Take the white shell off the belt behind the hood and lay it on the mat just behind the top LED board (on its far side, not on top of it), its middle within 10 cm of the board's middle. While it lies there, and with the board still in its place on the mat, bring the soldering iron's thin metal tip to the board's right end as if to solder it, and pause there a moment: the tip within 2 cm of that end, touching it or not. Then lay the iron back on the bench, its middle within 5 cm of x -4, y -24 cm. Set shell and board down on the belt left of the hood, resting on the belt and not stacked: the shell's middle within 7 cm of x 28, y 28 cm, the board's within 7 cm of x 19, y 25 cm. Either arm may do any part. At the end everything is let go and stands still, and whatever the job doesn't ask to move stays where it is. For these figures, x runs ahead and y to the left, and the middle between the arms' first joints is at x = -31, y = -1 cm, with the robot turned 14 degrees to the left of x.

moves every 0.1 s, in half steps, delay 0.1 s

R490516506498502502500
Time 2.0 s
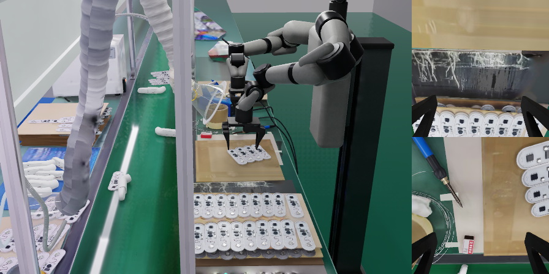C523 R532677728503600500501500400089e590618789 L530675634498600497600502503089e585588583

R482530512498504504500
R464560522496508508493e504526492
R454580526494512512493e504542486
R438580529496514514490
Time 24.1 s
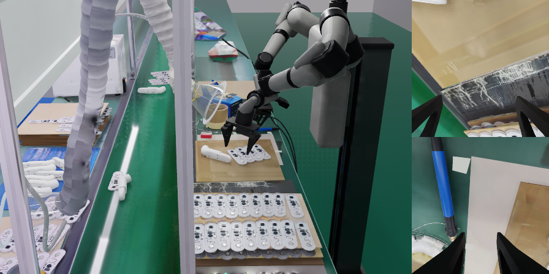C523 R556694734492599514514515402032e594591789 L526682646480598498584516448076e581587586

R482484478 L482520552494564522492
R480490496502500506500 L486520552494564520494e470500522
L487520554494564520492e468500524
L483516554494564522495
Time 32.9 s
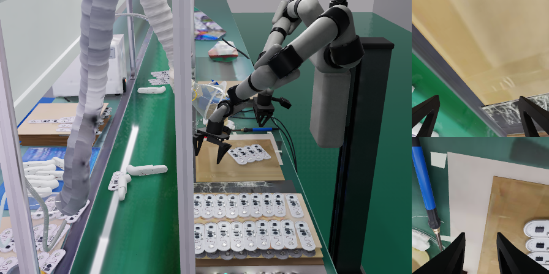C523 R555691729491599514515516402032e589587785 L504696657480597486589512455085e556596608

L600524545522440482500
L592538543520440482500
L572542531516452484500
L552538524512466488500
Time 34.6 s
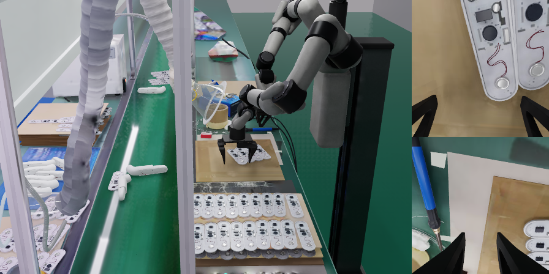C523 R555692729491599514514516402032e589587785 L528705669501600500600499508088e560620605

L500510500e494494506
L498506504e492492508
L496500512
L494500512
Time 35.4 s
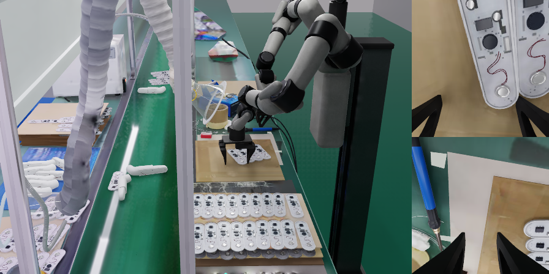C523 R555692729491599514514516402032e589587785 L528707670501600500600499509073e559620607

L490500504500502502471
L490500506500502500481
L492500506500502500491
L496500504
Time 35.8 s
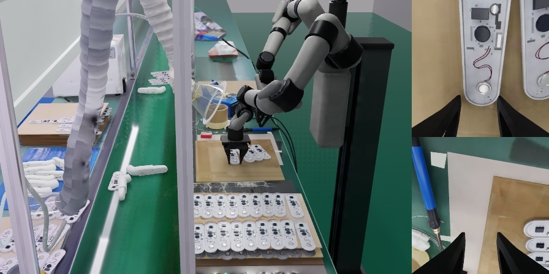C523 R555692729491599514514516402032e589587785 L526707671500600499600500509038e558619608

hold
hold
hold
L502500502500500500508
L506496502500500500508
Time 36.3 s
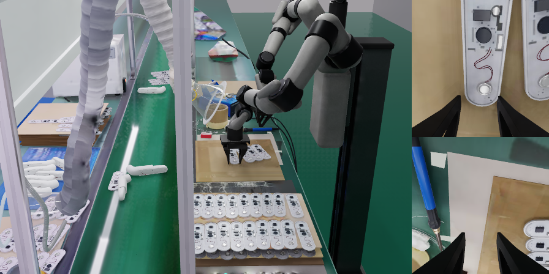C523 R555692729491599514514516402032e589587785 L526707671500600500600500508040e558619608

L506496514500500500505
L504498522
L502500532500502500500
L502502534
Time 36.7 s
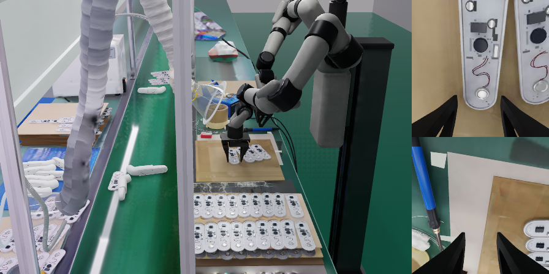C523 R555692729491599514514516402032e589587785 L526706674499600500600501507045e557620610

L502504530500500498500
L502504530e486500526
L502506520e488498522
L496502516
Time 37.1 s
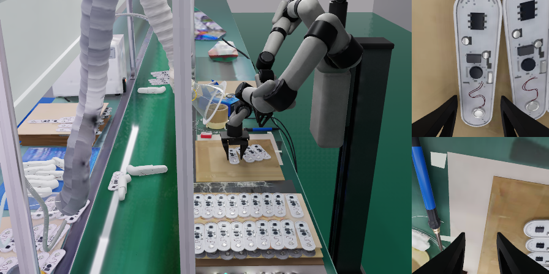C523 R555692729491599514514516402032e589587785 L526707680502600500600498508045e555621615

L498500510500502502460
L498500504500502500460
L500502500500500500467
L500502500500500500467
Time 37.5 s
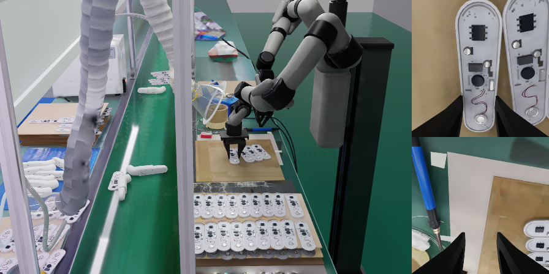C523 R555692729491599514514516402032e589587785 L526707681501600500600499507033e554621616

L502502500500500500467
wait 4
L500480500
L498460498
L486460458500506502490
L471474414500510506490
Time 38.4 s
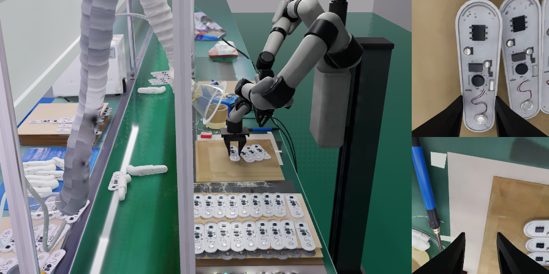C523 R555692729491599514514516402032e589587785 L526703681500600501600500505033e554618615

L461494380496510504490
L455504376496506504490
L437502389498504504490
L429502393496502502490
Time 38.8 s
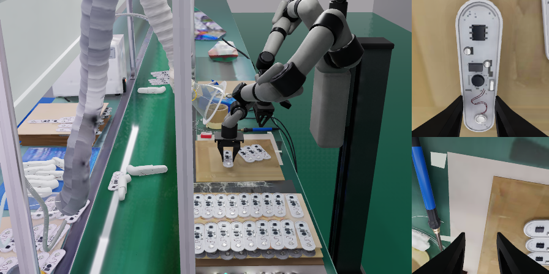C523 R555692729491599514514516402032e589587785 L518701662498600502600502498033e558606604

L415498411
L405492431
L390488453500500500490
L388490467500500498490
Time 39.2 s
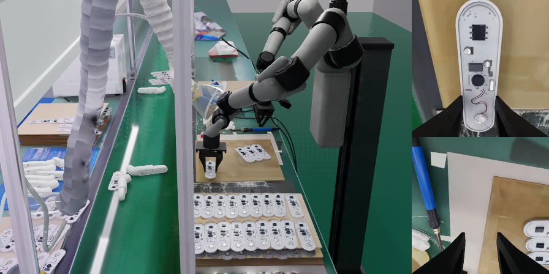C523 R555692729491599514514516402032e589587785 L500702644498600499600502498033e559602603

L390500479502498496490
L390508487502496496490
L428532495500498494490
L460550508502498494490
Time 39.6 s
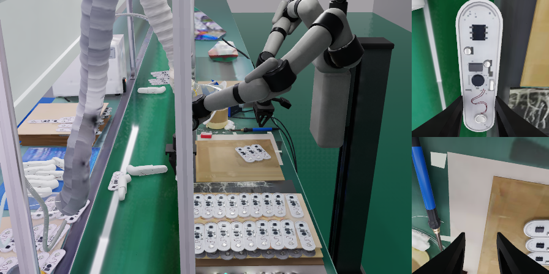C523 R555692729491599514514516402032e589587785 L476701636498600499600502501033e552606612

L490546514502500494490
L504534512
L504514506
L500504502
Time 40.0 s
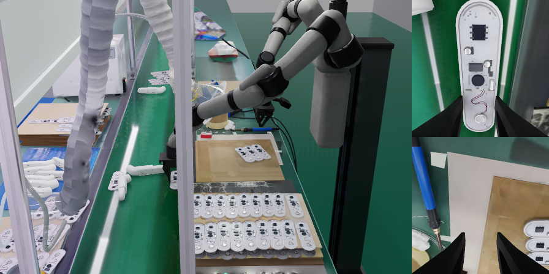C523 R555692729491599514514516402032e589587785 L474709637501600499600499501033e549612619

hold
hold
hold
hold
L502500500502500500516
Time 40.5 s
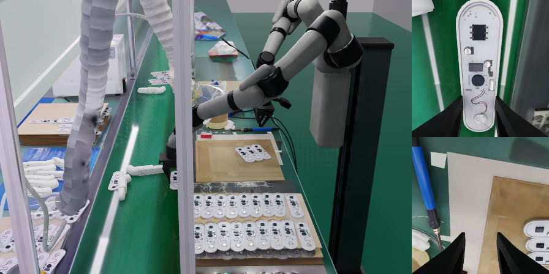C523 R555692729491599514514516402032e589587785 L473709638500600499600500501033e549612620

L502500500500500500516
L500500498500500500515
hold
L500500500
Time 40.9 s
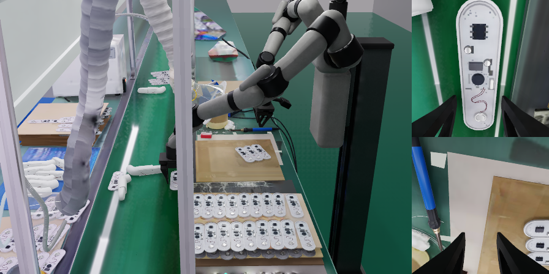C523 R555692729491599514514516402032e589587785 L473709637500600499600500501047e549612619

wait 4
L500486500
L500470500
L514448486
L524432472
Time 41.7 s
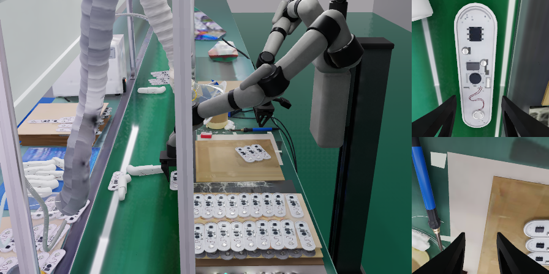C523 R555692729491599514514516402032e589587785 L475706638501600501600499500047e550610617

L536434448
L547440436
L541458446
L524470460
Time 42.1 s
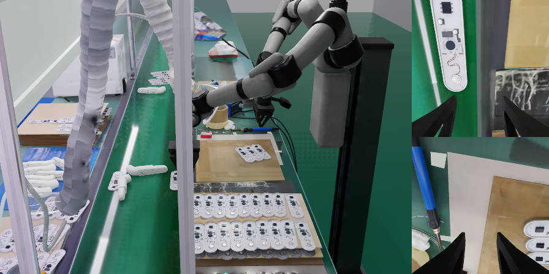C523 R555692729491599514514516402032e589587785 L483695631502600501600498500047e555600606

L508484484
L502492496
L498496500
hold
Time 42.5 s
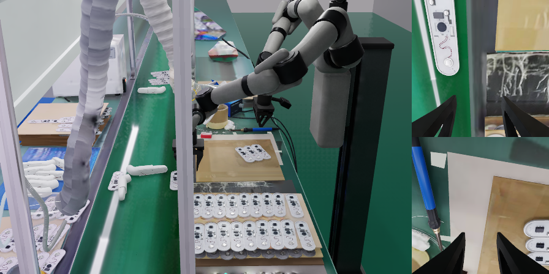C523 R555692729491599514514516402032e589587785 L486692628502600500600498501047e558597602

hold
hold
hold
hold
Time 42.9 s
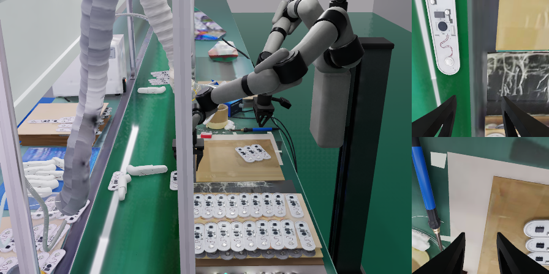C523 R555692729491599514514516402032e589587785 L485692628501600500600499501047e558597602

hold
hold
hold
hold
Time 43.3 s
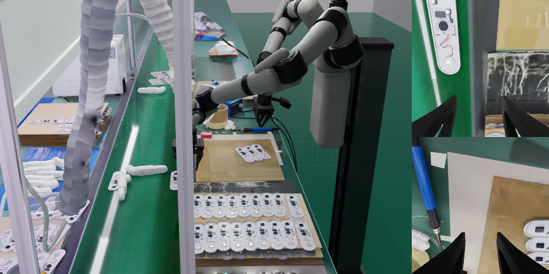C523 R555692729491599514514516402032e589587785 L485692628501600499600499501047e558597602

hold
hold
hold
hold
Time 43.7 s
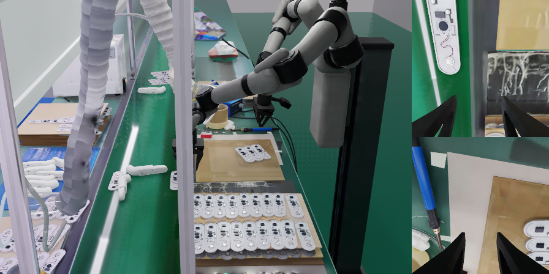C523 R555692729491599514514516402032e589587785 L485692628501600499600499501047e558597602

hold
hold
hold
hold
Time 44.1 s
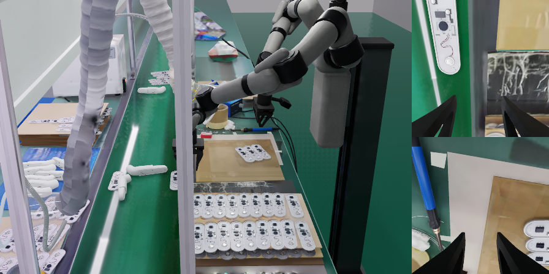C523 R555692729491599514514516402032e589587785 L485692628501600499600499501047e558597602

done
